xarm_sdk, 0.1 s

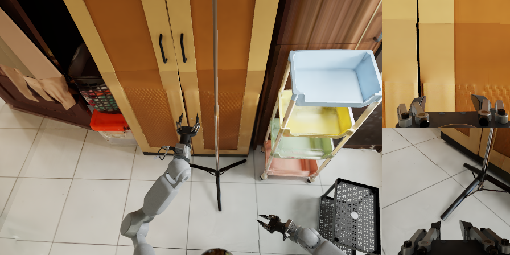R 400 -210 337, 45 65 -62, 82 -57 0, 28. L 755 146 801, 100 -8 2, -8 -100 1, 68. Camera -6 -2 1839, 55 11 -83, 7 -99 -9
right.set_servo_cartesian([400.4, -210.1, 337.2, 179.8, -52.0, 55.2])
right.set_gripper_position(247)
left.set_servo_cartesian([754.5, 145.7, 800.6, 24.6, -88.9, 150.8])
left.set_gripper_position(601)

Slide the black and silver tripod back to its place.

right.set_servo_cartesian([400.7, -210.0, 337.4, 179.7, -52.0, 55.2])
right.set_gripper_position(252)
left.set_servo_cartesian([716.5, 83.5, 813.7, -5.2, -89.1, 178.1])
left.set_gripper_position(612)
